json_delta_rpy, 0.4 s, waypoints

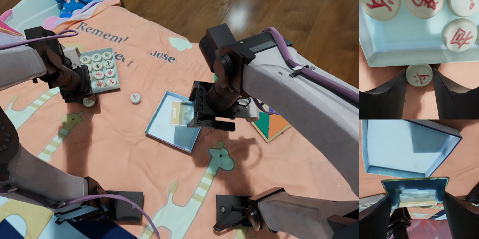R 241 -32 135, 0 19 -98, -100 2 0, 70. L 322 320 40, 29 9 -95, 28 -96 0, 36. Camera 49 -11 601, 35 3 -94, 4 -100 -2

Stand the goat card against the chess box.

{"right": {"position": {"x": 0.0, "y": -0.1, "z": 0.2}, "rotation": {"roll": 0.0, "pitch": -0.1, "yaw": 0.0}, "grip": 0.74}, "left": {"position": {"x": 0.7, "y": -0.8, "z": -2.5}, "rotation": {"roll": 0.0, "pitch": -0.1, "yaw": 0.0}, "grip": 0.33}}
